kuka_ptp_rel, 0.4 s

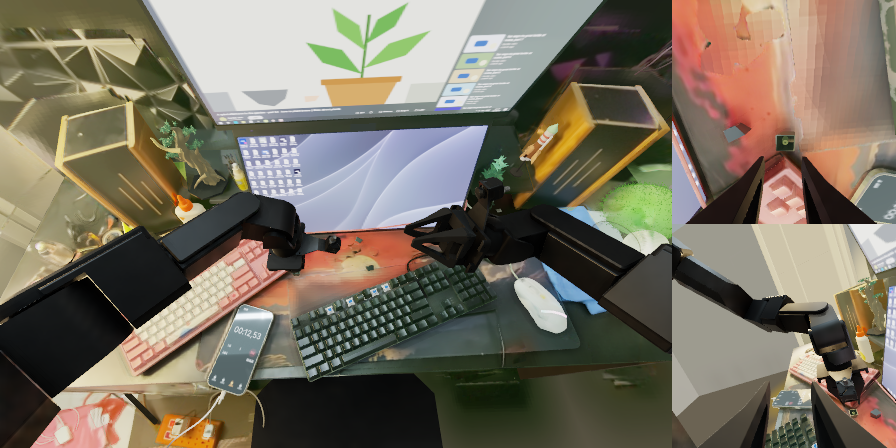R joints -26 35 49 -67 -44 78 -21, 440 -99 244, -7 98 21, 92 14 -37, 31. L joints 32 -22 -57 72 23 -51 -67, 482 118 47, -1 -4 -100, -100 4 1, 28. Torso joints 0. Base. Camera 218 24 655, 51 0 -86, -1 -100 -1

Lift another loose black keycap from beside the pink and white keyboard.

R: GRIP(32.3)
L: PTP_REL {A1 -0.06, A2 0.00, A3 -0.54, A4 -0.82, A5 -2.44, A6 0.81, A7 1.87}
L: GRIP(30.1)
